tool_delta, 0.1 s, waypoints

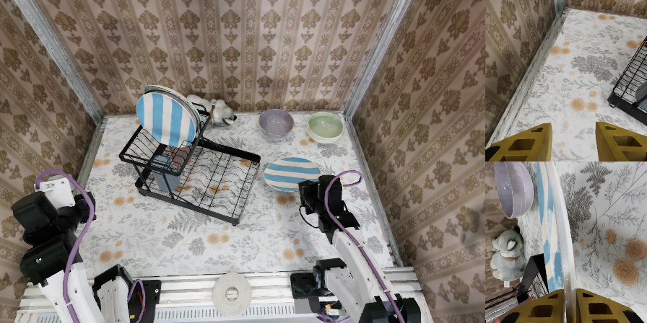R 214 798 430, -21 61 76, 22 79 -58, 5. L -433 654 316, -28 55 79, 94 0 34, 30. Camera 924, 1 83 56, 100 -1 0

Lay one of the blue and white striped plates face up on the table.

R509503510516505506495 L501500500499500500499
